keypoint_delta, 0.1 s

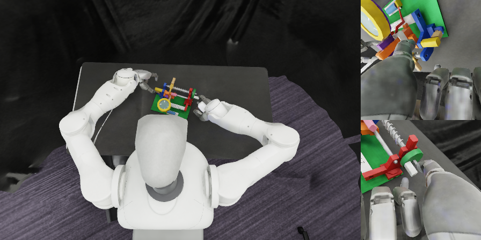R 119 1137 471, -52 32 79, 7 -91 41, 34, tips -40 -78 197, -38 -119 196, -17 -77 100, 3 -78 93, 23 -84 83. L -137 1128 553, 34 93 -15, 9 13 99, 65, tips -52 59 201, -51 136 201, -20 75 101, 1 77 96, 18 80 85. Camera 1240, 1 95 30, 100 -1 0

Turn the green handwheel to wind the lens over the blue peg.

R496503497514503506518514506i500500500 L500500500500501504499500495t500501500i500500500r500500500l500500500
